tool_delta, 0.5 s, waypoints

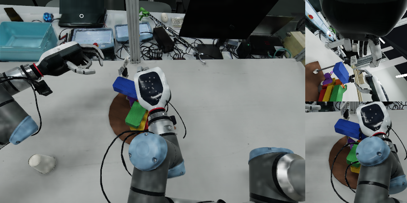R 1 557 409, -31 82 48, -12 -54 84, 75, tips -28 93 198, -27 182 198, -52 159 185, -19 106 114, -62 116 85. L -187 478 435, 89 -37 -27, -31 -7 -95, 59, tips -66 -93 182, -64 -171 185, -84 -159 173, -37 -102 119, -79 -117 77. Camera 844, 4 86 50, 100 -5 0

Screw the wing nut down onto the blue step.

R498501499492499430509i500500500m500500500r500500500 L500500500500500500501t500499500i500501500r500500500
